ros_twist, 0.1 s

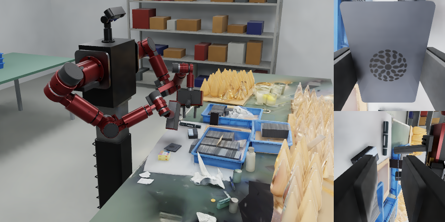R 375 67 161, -4 90 -44, -2 44 90, 21. L 406 178 136, 10 -34 -93, -99 -6 -8, 53. Camera 945 -1676 869, -32 88 -34, 94 34 0

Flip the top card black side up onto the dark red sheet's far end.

right_twist: {linear: {x: 0.000, y: -0.035, z: 0.018}, angular: {x: 0.00, y: 0.00, z: 0.00}}
right_gripper: {position: 0.020}
left_twist: {linear: {x: 0.214, y: 0.133, z: -0.015}, angular: {x: 0.32, y: -0.31, z: 0.13}}
left_gripper: {position: 0.048}
